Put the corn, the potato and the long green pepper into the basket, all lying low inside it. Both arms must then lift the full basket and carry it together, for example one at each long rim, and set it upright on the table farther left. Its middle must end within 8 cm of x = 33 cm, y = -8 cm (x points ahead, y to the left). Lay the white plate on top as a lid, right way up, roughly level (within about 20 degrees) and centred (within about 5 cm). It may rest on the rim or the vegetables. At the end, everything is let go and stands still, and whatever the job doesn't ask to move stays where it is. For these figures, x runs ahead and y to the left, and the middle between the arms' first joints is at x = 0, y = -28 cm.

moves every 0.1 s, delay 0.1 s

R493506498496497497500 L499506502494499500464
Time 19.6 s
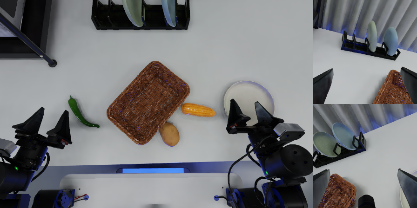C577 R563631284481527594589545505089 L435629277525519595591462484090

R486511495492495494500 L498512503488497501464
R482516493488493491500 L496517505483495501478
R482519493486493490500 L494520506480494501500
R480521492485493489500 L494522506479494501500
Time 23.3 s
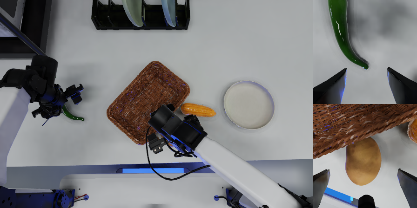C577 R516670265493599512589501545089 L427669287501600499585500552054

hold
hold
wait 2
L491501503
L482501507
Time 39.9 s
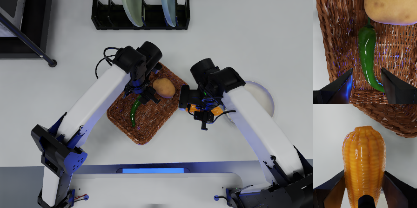C577 R542667286501600498517502598043 L487669299499600498578500437038

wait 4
R495500500500506501490 L493500506500500496506
R490500500500512500490 L486499512500500492506
R486500500500518500490 L480498518499499488500
R485502500500521500490 L479497519499500485500
R485502500500523500490 L480498518499501484500
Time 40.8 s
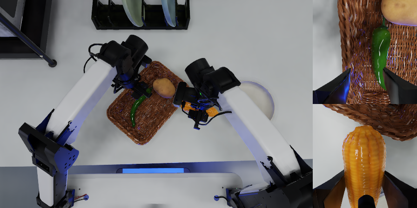C577 R538666286500600499532501595043 L481669303508600498579492439043

R484502500500523500490 L480497519500501484500
R484502500499524500490 L480496519500501484500
R484502500499524500490 L480496518499501484500
R484502500499524500490 L481496518499501484500
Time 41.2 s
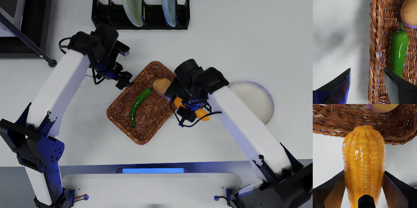C577 R532666286500600499557501582043 L472668311527596497577477441043

R484502500500524500490 L481497518499501484500
R484503500500524500490 L484497514500501487500
R484502500500523500490 L487497511500501490500
R484502500499523500490 L493498507499502493500
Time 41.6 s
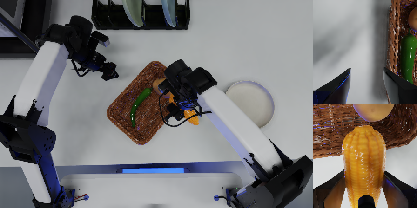C577 R525666286500600499578500562043 L464667318542591498573464442043

R484502500499524500490 L497498504499502496500
R484503500499524500490
R484503500500524500490 L501498498
R484503500500524499490 L501499498
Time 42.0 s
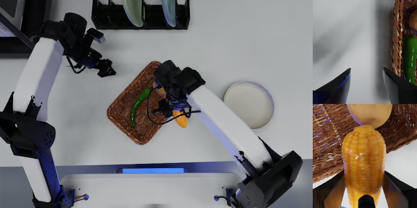C577 R519666286500600499593501537043 L462667320545589497572462442043

R484502501500524499490 L501499498
R485503501499523499490 L501499498
R486503501500523499490 L501499498
R486503500500524499490 L502499498
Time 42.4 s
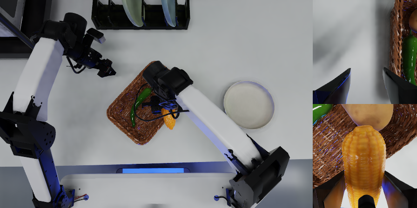C577 R512666285499600499600501509043 L462667320545589497572462442043

R485502500500524499490 L501499498
R485503501500524499490
R485503501499523499490
R486504500499523499490
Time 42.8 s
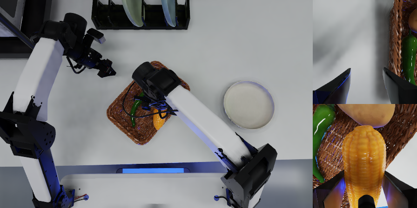C577 R506666285499600499598501481043 L462667319546589497571461441043

R486504500499523499490
R486505500500523499490
R487506500500522498490
R491512500500518498490
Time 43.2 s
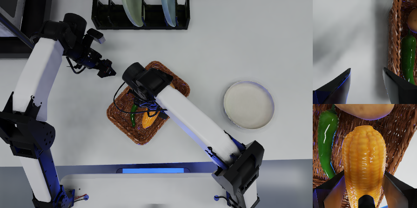C577 R500667285499600499589501454043 L462667319546588496571460441043

R494518501500514498490
R498527502500508498490
R500533503500504499490
R500531503
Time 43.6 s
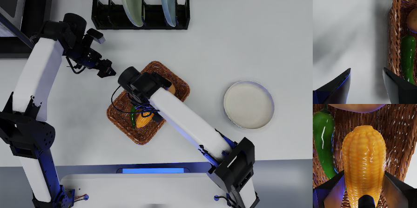C577 R497673284499600498581500442043 L462667319547588496571460441043

R500526503
R500519503
R501514502
R501509502501500499515
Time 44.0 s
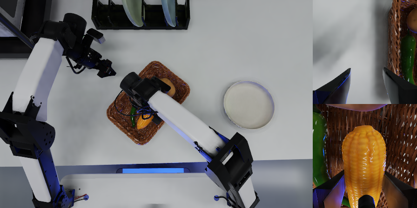C577 R497681284499600499581500441043 L462667319547588496571460441043

R502506501500500498515
R502505502500500498511
R503505501
R503505501
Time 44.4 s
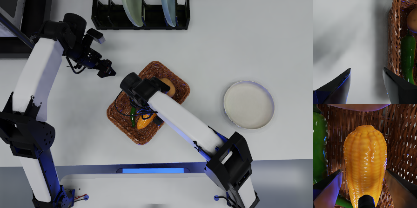C577 R496681285499600499581500441056 L462667319547588496571460441043

R503504501
R503504501
R503494501
R503485501
R504489500
R505490499
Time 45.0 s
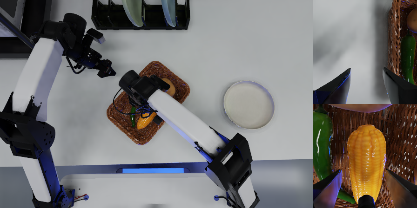C577 R496678285499600499581500441056 L462667319547588496571460441043

R504489500
R503488501
R503490500
R504493500
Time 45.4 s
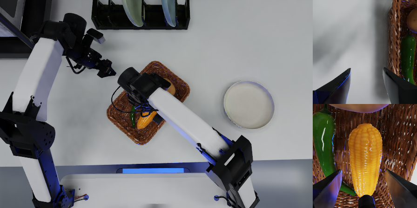C577 R496673285499600499581500441056 L462667319547588496571460441043

R503494500
R503494500
R503494501
R503495501
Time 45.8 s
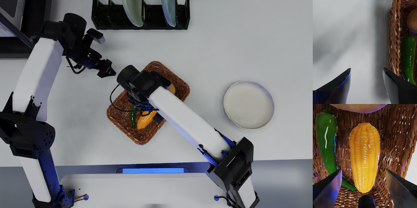C577 R496670285499600499581500441056 L462667319547588496571460441043

R503498501
R503502500
R503503500
R503503501
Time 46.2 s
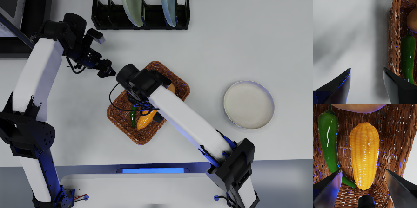C577 R497668285499600499581500441056 L462667319547588496571460441043

R503503501
R503503501
R502503501
R502503501
R502503501
R502504501
R503504501
R503504501
R502504501
R502504501
R502504501
R502504501
R502504501
R502503501
R502502501
R502501500
R502501500
hold
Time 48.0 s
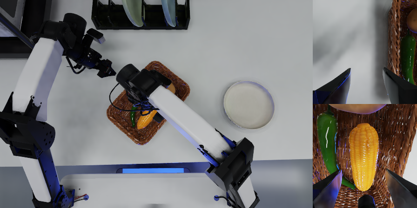C577 R497668285500600499581499441056 L462667319547588496571460441043

hold
hold
hold
hold
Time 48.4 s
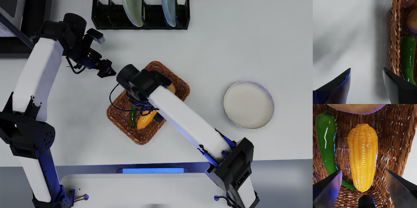C577 R497669285500600499581499441056 L462667319547588496571460441043

hold
R507500498503501504488
R513499495506501507488
R518495495510502512493 L507501495
R522495495512503515500 L514502489
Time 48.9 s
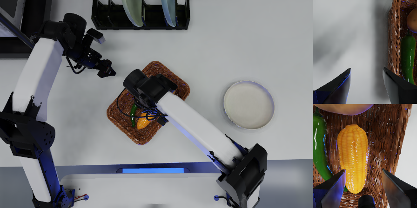C577 R502669282497600502580504440046 L462667319547588496571460442043

R522496494512503516500 L521502486
R519495495512502516500 L524502485
R514497497511501514500 L523504487
R511500499510501513500 L522507489
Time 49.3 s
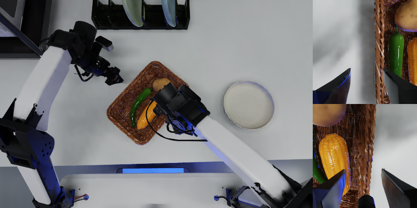C577 R513669279480597516574525438045 L470668312547588495570459441043

R502509503507500509500 L519515494
R495516507505499506500 L517521498
R490518509503499504500 L513522502
R490518509502499503500 L512521503
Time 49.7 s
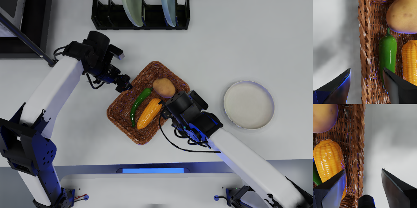C577 R515674279473593523571536439045 L477673308547588495570459441043

R491512507502499503500 L508518504
R492509505 L506514503
R494503504501499502460 L502508503501499501460
R496500502500499502460 L501504503501499501460
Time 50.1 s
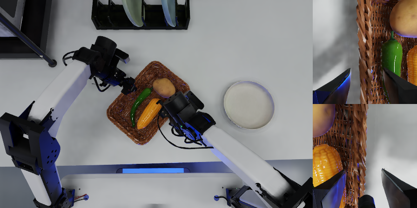C577 R513679281472593524570537439038 L480679308547588496570459441036

R497498501500499502470 L500503503501499501471
R498499500500499501489 L500503503501499501487
R498499499500499501489 L500503503501500501487
R498499499500499501489 L500502503501500502487
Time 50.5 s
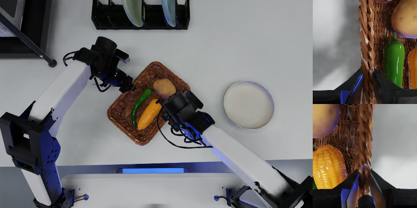C577 R512679281471592525570538440012 L480679308548588496570459442014

R498490499 L500493503
R499480499 L499484503
R499471500 L499474503
R499467500 L499469503503500502490
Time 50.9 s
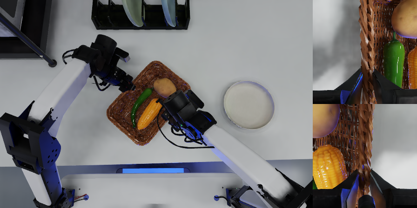C577 R512676281471593524570538439012 L480676308548588494570458442014

R499470501 L499472503503499502490
R499474500 L499476503503500502490
R498484500 L498487504
R498492499 L499495503
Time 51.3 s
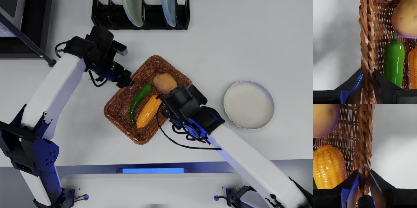C577 R513666281471593524570538440012 L480666308548588495570458443014

R498497500 L499499503
R498497500 L499499504502500502490
R498497500 L499499504
R499497500 L499499504503500502490
R499497500 L499499504503500501490
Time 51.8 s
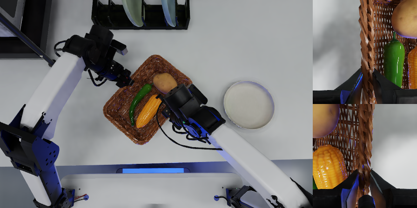C577 R512666281471593524570538440012 L480665308548588495570458443014

R499497500 L499499504503500501490
R499497500 L500499504503500501490
R499497500 L500499504503500502490
R499497501 L500499504503500502490
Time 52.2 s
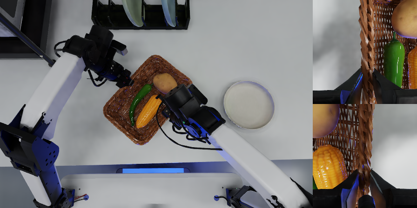C577 R512666281471593524570538440012 L480665308548588494570458443014

R499497501 L499499505503500502490
R498498501 L499499505503500502490
R498498501 L499499505503500502490
R498498501 L499499505503500502490
R498498501 L499499505503500502490
R498498501 L499499505503500502490
R499498501 L499499505503500502490
R499498501 L500499504
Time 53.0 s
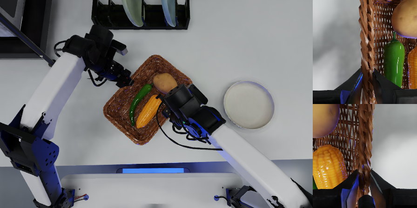C577 R512665281471593524570538440012 L480665308548588495570458443014

L500500504
L499501503
L500501503
L500501503
L499501503
L499501502
R491500499 L492502502
R483501498 L484502502
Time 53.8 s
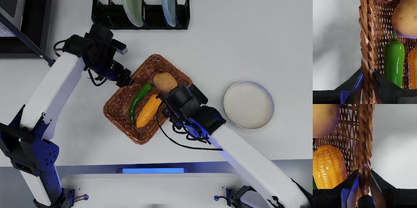C577 R512665281471593525570538440012 L480665308548588495570458443014

R470502498 L472503501
R462503498 L464504500
R459503498 L461504500
R460503497 L461503500
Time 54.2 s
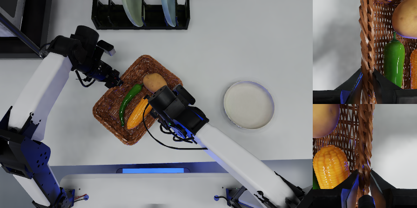C577 R502666281471593525570538440012 L470665308548588495571458443014

R460503497 L462503500
R460503496 L462503499
R471503496 L473503499
R471503496 L473503499
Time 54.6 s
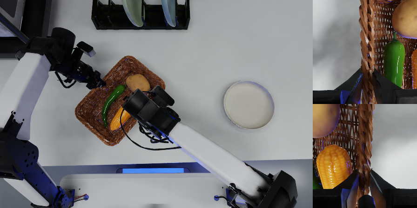C577 R487666280471592525570538440012 L455666307548588496571459443014

R466504497 L468503500
R459505496 L462503499
R470504496 L472502499
R476505496 L478504499
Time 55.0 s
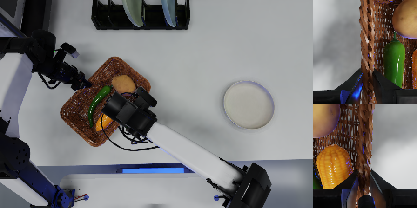C577 R475667280471592525570539440012 L442667307547588496571459443014

R477506496 L478505499
R477512497 L479510499
R480516496 L482514499
R487520497 L489518500
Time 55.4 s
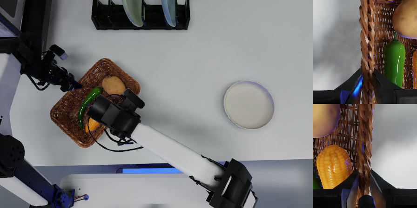C577 R466669279471592525570539440012 L434669306547588496572460443015

R492523498 L493521501
R496523499 L498520501
R498522499 L500519502
R499516500 L500513502
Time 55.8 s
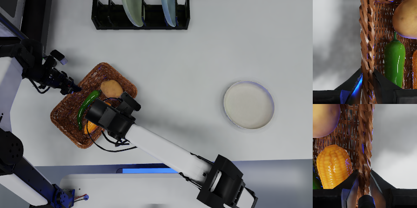C577 R464676278471592525570538440012 L432676305547588496571459443015

R499513500 L501509502
R499508499500500499525 L501505501502501499522
R499506499500500499525 L501503501502501499522
R500505500500500499519 L501501500501501499517
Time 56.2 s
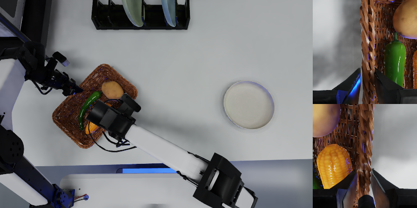C577 R463679278470592524570538440025 L431679306546589497571461442026

R501506501 L502501497
R502506501 L502501496
R502507501 L502500496
R502507501 L502500496
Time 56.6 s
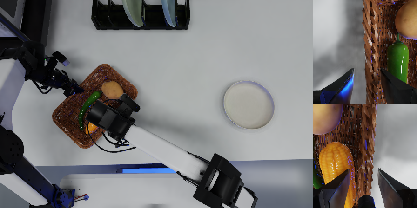C577 R463678278470592524570539440035 L431679307546589498571462440035

R508494497500500497493 L495488496498499498540
R513480493500499497493 L487475496498499498540
R521474492499497495500 L480469494498497498540
R524476494499495493500 L478470490497495498521
